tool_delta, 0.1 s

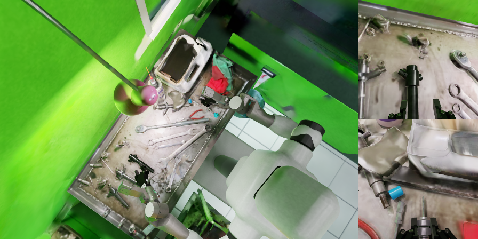R 117 1194 232, -62 73 27, 40 0 92, 19. L -217 1115 -155, -42 69 59, 55 -33 77, 39. Camera 1212, -1 100 9, 100 1 0

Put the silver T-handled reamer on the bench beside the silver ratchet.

R511500487500499500481 L500500500500500500501
